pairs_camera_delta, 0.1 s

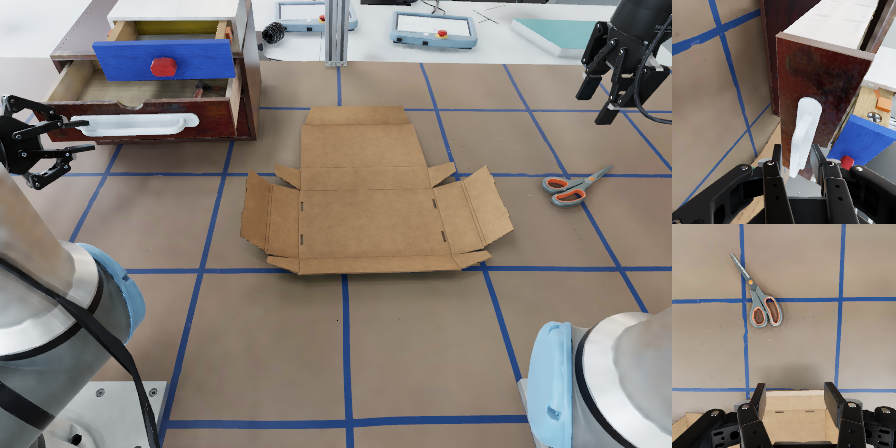R 384 -174 602, -3 65 76, 4 76 -65, 60. L -406 -141 649, 58 -31 75, -1 -93 -37, 34. Camera 577, 2 -65 -76

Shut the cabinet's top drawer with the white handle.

R: position x=+0 y=+0 z=+0 rotation rx=+0.0 ry=+0.1 rz=+0.1 grip=+1 | L: position x=+19 y=-8 z=+20 rotation rx=+0.1 ry=+0.2 rz=-0.1 grip=-3
